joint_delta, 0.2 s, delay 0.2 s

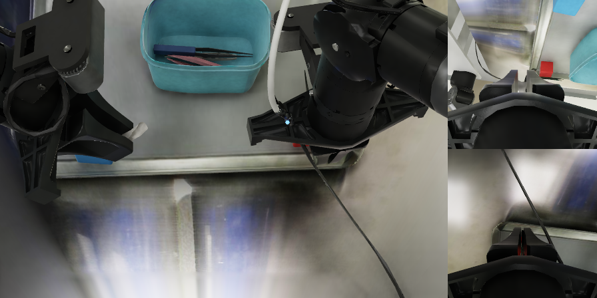R joints 35 103 -72 -1 66 26, 273 -124 60, -2 -1 -100, -15 99 -1, 3. L joints -17 92 -60 -47 62 89, 253 77 142, -7 -66 -75, 99 4 -12, 11. Camera -4 2 713, 39 -3 -92, -3 -100 3

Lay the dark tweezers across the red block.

R499502503500486495529 L500500500500500500493
